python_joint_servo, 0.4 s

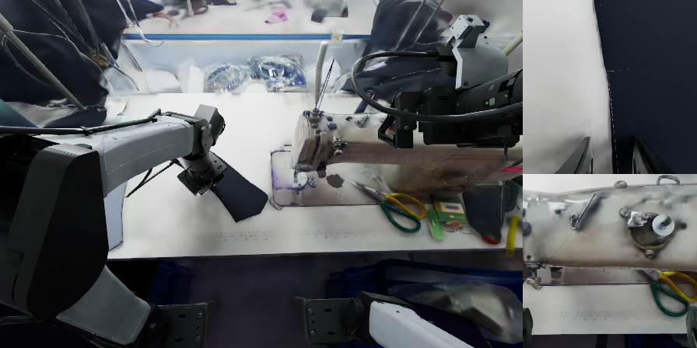R joints -12 76 97 -85 -6 -10, 269 -250 306, 45 1 -89, 0 -100 -1, 98. L joints -16 107 67 -48 -4 -61, 320 126 19, 4 5 -100, 70 -71 -1, 27. Camera 64 -1 561, 47 -3 -88, -3 -100 2
right.servo_j([-0.209, 1.334, 1.700, -1.478, -0.100, -0.177])
right.gripper.move(0.098)
left.servo_j([-0.287, 1.874, 1.170, -0.843, -0.063, -1.065])
left.gripper.move(0.027)

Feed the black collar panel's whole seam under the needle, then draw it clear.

left.servo_j([-0.281, 1.734, 1.330, -1.138, -0.062, -1.058])
left.gripper.move(0.028)
